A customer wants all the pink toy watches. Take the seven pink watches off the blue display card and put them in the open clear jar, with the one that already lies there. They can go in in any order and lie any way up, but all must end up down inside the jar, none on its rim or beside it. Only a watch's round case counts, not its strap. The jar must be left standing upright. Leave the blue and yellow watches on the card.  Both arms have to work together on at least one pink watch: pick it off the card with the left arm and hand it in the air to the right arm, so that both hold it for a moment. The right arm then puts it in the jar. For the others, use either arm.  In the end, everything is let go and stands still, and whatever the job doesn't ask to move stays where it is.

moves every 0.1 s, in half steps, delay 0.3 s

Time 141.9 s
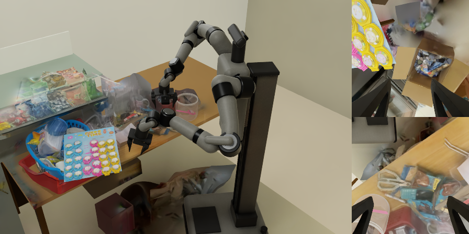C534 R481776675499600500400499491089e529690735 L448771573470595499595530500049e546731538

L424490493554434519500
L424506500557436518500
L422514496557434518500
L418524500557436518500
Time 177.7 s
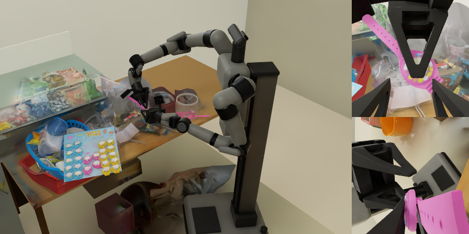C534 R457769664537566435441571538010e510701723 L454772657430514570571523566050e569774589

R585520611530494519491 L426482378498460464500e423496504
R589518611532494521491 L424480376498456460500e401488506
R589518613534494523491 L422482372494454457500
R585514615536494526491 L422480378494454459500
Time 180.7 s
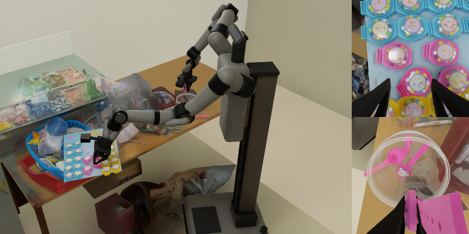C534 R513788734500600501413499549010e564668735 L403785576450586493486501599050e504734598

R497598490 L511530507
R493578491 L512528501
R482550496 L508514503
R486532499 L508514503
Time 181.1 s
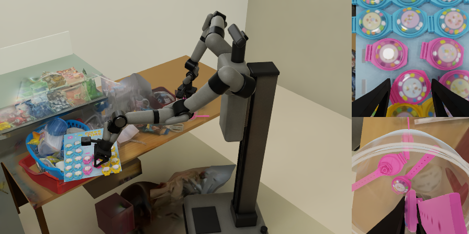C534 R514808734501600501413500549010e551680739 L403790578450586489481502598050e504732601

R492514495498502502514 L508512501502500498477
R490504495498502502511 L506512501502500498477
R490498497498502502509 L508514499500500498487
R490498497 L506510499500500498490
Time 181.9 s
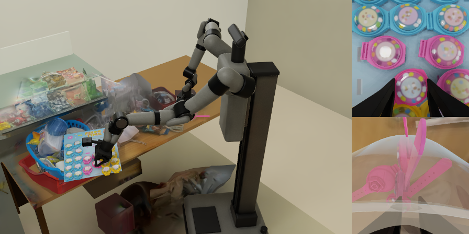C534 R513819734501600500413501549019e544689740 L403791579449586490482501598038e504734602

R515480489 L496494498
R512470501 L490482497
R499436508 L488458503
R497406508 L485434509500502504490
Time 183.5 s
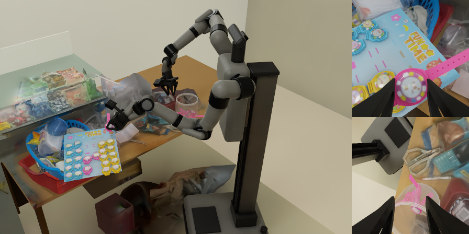C534 R487777706519593469422533553037e544678738 L414772629424559526535504594038e529762603

R418478395468508477500 L608488589503542530490
R418476397472506479500 L606488587503538528490
R432478411477504484500 L591488573502530522490
R443484428483502488500 L574486560500522518490
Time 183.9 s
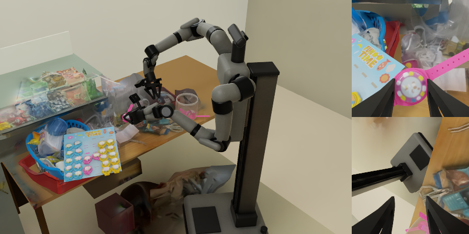C534 R468771687529580447433556548037e525689733 L435771648424541551560515578038e548770593

R464490454491500491500 L543480536501512514490
R477490472496500496500 L526478523503506510490
R491492485 L509478509501502508490
R494492495 L504478504501500506490
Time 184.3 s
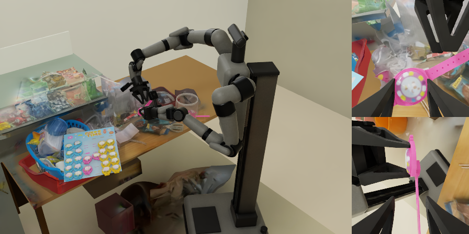C534 R454767672535567435441570541037e512697724 L452772663432532566573522565038e559772587

R498494502 L498478502
R498494504 L498478500
R498494504 L498478502
R498494502 L498478502
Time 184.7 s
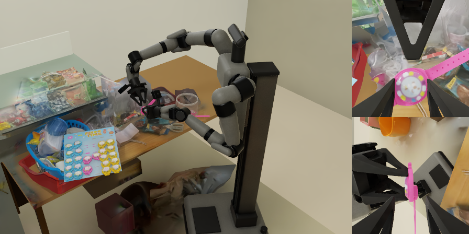C534 R453767669536566434442571539037e509699721 L455772664432530567573524564038e560772586

R498494502 L498484502
L498488500
L498492500
L498496500
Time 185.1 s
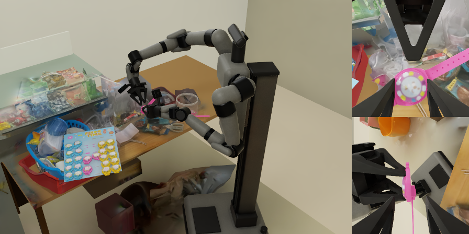C534 R453767669536566434442571540037e509698721 L455771665431529567573524564038e560772586

hold
hold
hold
R505506488
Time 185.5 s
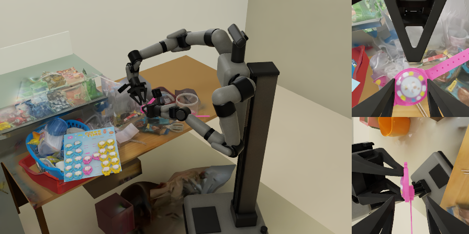C534 R453767669536566434442571540037e509698721 L455770665431528567573524564038e560772586

R511510475
R518524460
R525534450
R526536462
R519528474
R507514489498500498463
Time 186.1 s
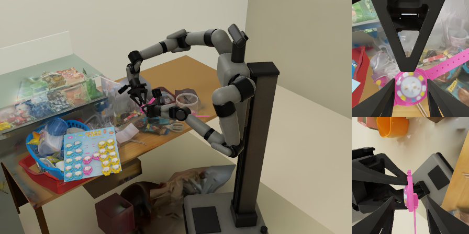C534 R454768665535567435441570541037e509699721 L455770665431528567573524564038e560772586

R507508491498500498463
R505504494498500500477
R502506496500500500491
R502506496500500500491
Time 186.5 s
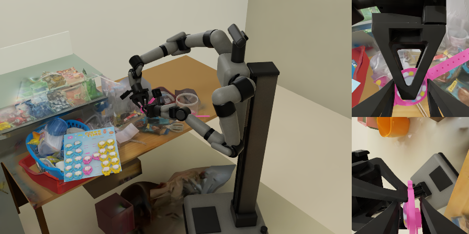C534 R456772661536567434442571540017e509702721 L455770665431528567573524564038e560772586

R502506498500500500491
R504506498
R502504498
R502502498 L502500502500502500519
L502498502500502500519
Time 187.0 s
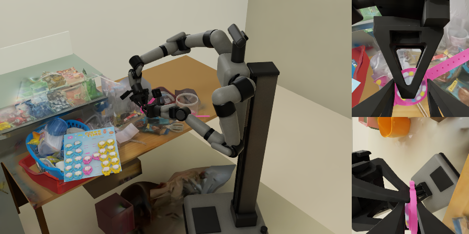C534 R456772661536566434442571540010e508702721 L455770664431529567572525564038e560772586

L500498500500500500514
hold
hold
hold
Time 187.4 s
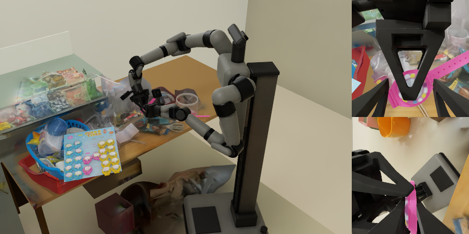C534 R457772661536566434442571540010e509703721 L454770664431528567572525564054e560772586

hold
R495492506 L505510490
R493484513 L510518481
R488470537502500500491 L497528445500496496500
R482458559506500505491 L486534418499492490500e518496464
R506470577511498509491 L458520393499484488500e499494468
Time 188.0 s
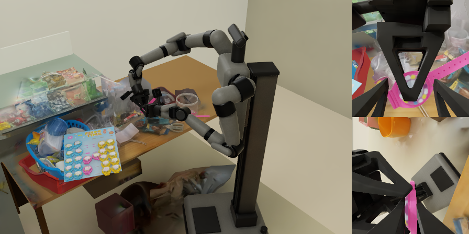C534 R457772661536566434442572539010e509702721 L455770664431527567572525564055e561772585

R536488586515498512491 L441506386500482484500
R567510593521496512491 L428496376498476482500
R578518600524496516491 L427490382500474480500
R584520603528494519491 L427488386502474480500
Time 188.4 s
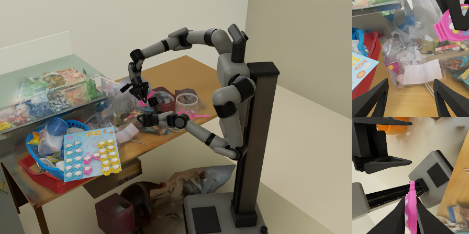C534 R457766670535570437439568541010e513696725 L449775646428532561568520570055e562771580

R582516605530496519491 L425490382500472480500
R580514602530494521491 L425498382500470476500
R580514604532492523491 L425496382500470476500
R580514604532494523491 L423490382500470478500
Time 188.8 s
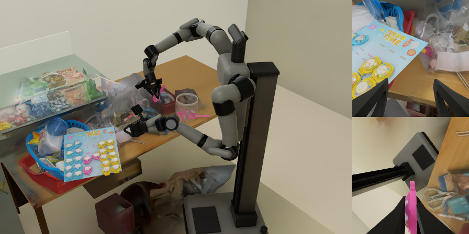C534 R474770687530582452430553547010e529686734 L435773621423543546556513582055e554770579

R580512602532494523491 L425488384500472480500
R580512602532494521491 L425492386502474480500
R582512601530494521491 L423494384502474480500
R577514596526496519491 L425506404502478484500
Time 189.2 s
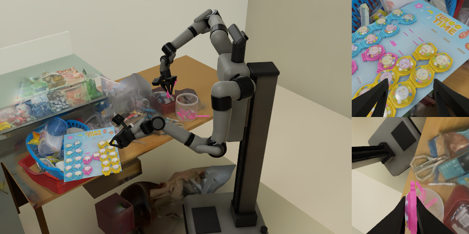C534 R491774706519594472420531551010e548675737 L420773595423557528538506592055e539764579

R575516592523496516491 L425514422501482486500
R557524570517496512491 L436526451501488490500
R545532551513498509491 L447532469499490494500
R524532526508498505491 L463524488498494498500
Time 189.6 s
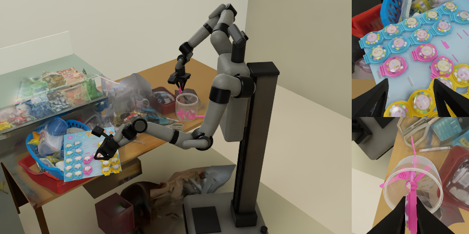C534 R506778724506599491414510550010e564667735 L405775573428567516523501597055e523752577

R513526515 L478518498500496498500
R503514508 L490508497
R502508500 L496502496
R504504502 L498502496
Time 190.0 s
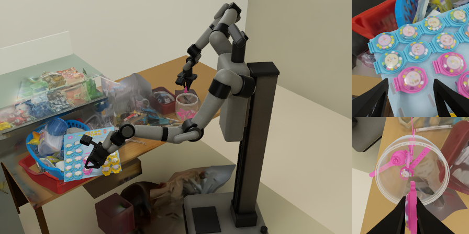C534 R513783732500600499413501550010e569665733 L396781568430570512518500598055e513743580

R504504502 L500502496
R504504502 L500502496
R504504502
R504502502
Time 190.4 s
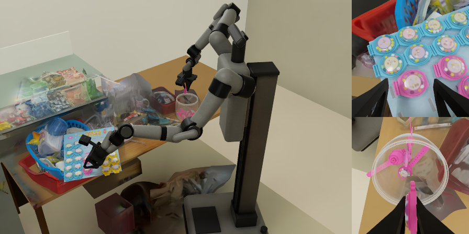C534 R513784732500600499413501549010e568666733 L396782568430570512517500598055e512742581

hold
hold
hold
hold
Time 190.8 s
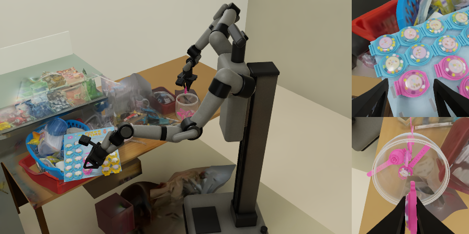C534 R514784732500600499413501549010e567666734 L395781568430570512517501599055e512742581

R500512502 L496510502500496500500
R500526502 L490516503500494500500
R502560496 L485526511500490500500
R501588492 L482530514500486500500
R505608488 L494532516500492500500
R505612486 L507530515
R510596485 L508522503
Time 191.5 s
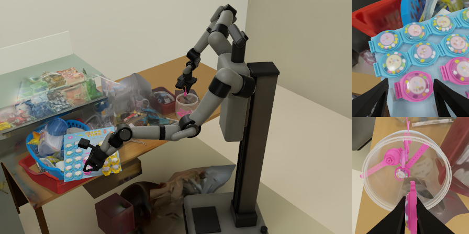C534 R513792734499600501413499549010e562670736 L394787567430571506510501600055e511741584

R510578483 L510520503
R505552486 L506510501
R499534490 L506512501
R493514493500502502514 L504508500500500500472
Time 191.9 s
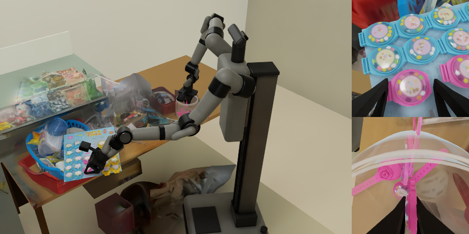C534 R515812733501600500413500549010e549683739 L394791569429570505508501600055e510741586

R490504495500502502511 L504506500500500500472
R492498497500500502509 L504506500500500498483
R492498497 L504508500500500498491
R494498499 L502504500500500500491
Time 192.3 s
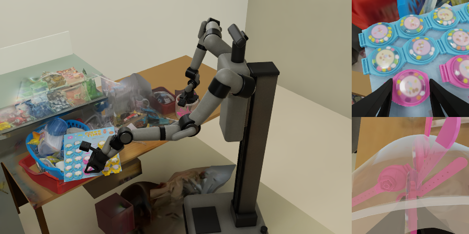C534 R517818732501600500413501549015e545688740 L394791570429570505508501600040e510742586

R494498499 L502504500500500500490
R483496504 L502506502
R475492512 L502504502
R481482508 L496492500
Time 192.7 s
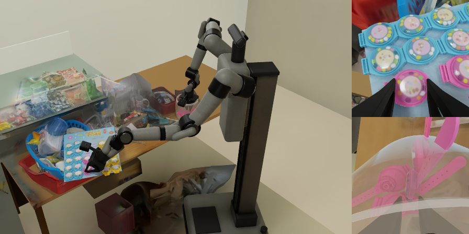C534 R516818732501600500413501549019e545688740 L394791570428570505508501600037e511742586

R496476502 L488480499
R500446498 L485456505
R504422504 L487434507502502502490
R503396508 L491434545501508510490
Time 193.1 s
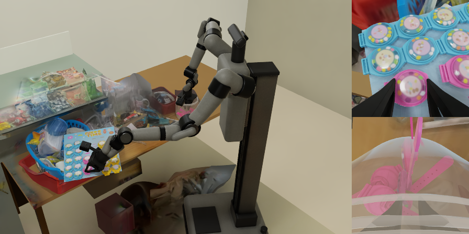C534 R513817733500600500413500549019e546687740 L394791570429570505508501600037e511742586

R501382506 L494442582502514516490
R483386488496504496519 L509466613506518519490
R469400471493506493519 L517476630508522519490
R437426444485506490511 L520466639508526525490
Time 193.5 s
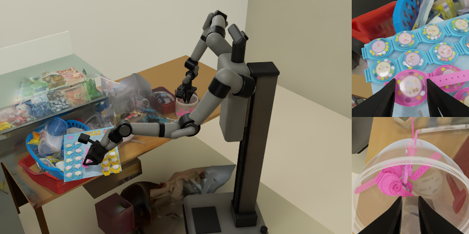C534 R513801731500600498412501548019e554677738 L392781575427568506511503599037e511743587

R423446422477508486500 L521456635507528529490
R418466412472508481500 L534456628507530533490
R417472407470508479500 L552468622507530531490
R417476407468508477500 L574480610507530531490
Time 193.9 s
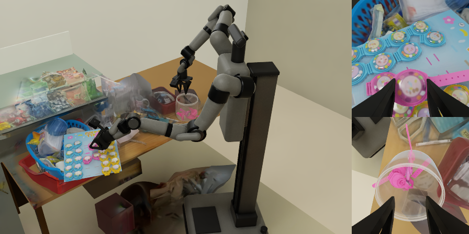C534 R505783724506599491415510552037e560670736 L397777601421557522527502596037e520754592

R417474403468506477500 L586486601507532531490
R419476404468508477500 L599494592505532529490
R421478402466508475500 L606496585505532529490
R425480402466508475500 L611494581505530529490
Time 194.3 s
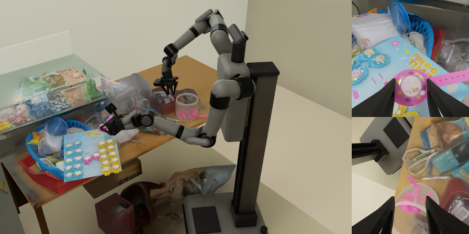C534 R487777707518594470421532553037e545677737 L408771627417537541546506588037e533764593

R423478402468508477500 L611496581503530528490
R427478404472506479500 L607496581503528526490
R429478409474504481500 L603496577502524524490
R443482424481502486500 L586494565500518518490
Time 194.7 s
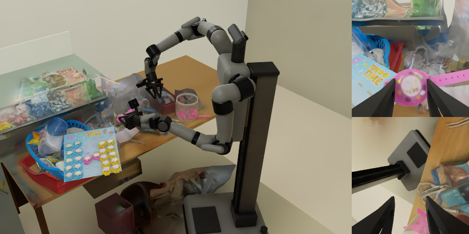C534 R469771689528582450431554549037e527687733 L430770645422518560563514577037e550771590

R454486439487502489500 L571492553501512514490
R472490459491502493500 L543490530501506512490
R480492474494500495500 L528488519501506508490
R493494489 L508490503499502506490
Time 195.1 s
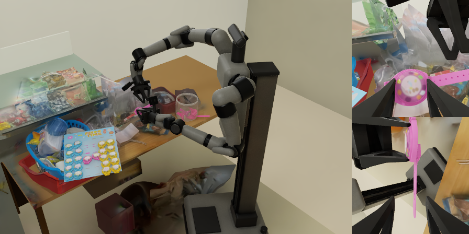C534 R456767674534569436440568542037e513696725 L449770661432507573572521566037e562773587

R498496498 L502488500
R500496498 L498488498
R502496498 L498490498
R502496498 L498488498
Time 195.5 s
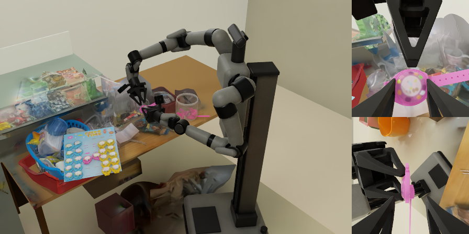C534 R452767670536566434442571540037e509698721 L455770665433504575573523564037e565773587

L498488498
L496490498
L498496500
hold
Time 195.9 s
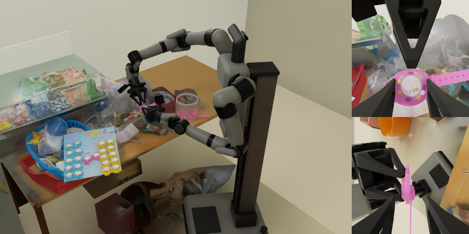C534 R453767669536566434442572539037e509698721 L455770665433503575573523564037e565773586

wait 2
R507504489
R514508477
R522520464
R524532460
R523534472
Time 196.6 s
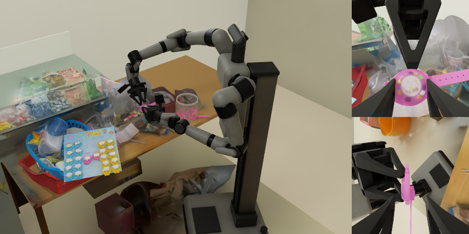C534 R453767668537566434442571539037e509698721 L455769665433503575573524564037e565773586

R516526481
R505512490500502500463
R503506494500502500463
R500502498500502500477
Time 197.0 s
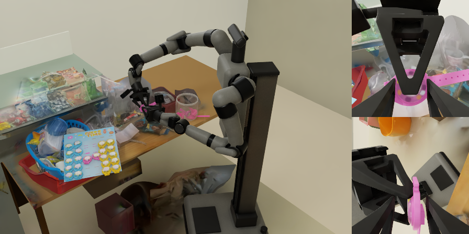C534 R457771662537566435442571539037e509701721 L455769665433503575573524564037e565773586

R502502496498500500491
R504502496498500500491
R502502496498500500491
R503502494
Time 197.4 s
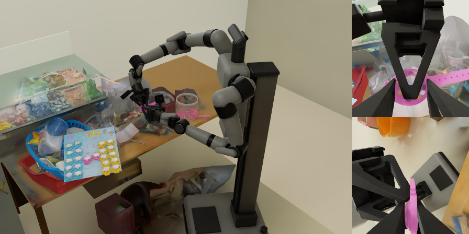C534 R457771661536567435442571540010e509701721 L455769665433503575573524564037e565773586

R504502496
R504502498 L500500500500500500520
L500500500500500500520
L500500500500500500515
R498500504
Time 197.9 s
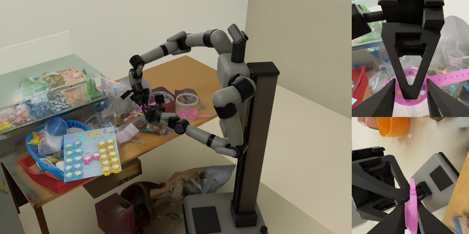C534 R457772661535567434442571540010e509701721 L455769665433503575573524564039e565773586

R496500504
R496500504
hold
R493490509 L505510488
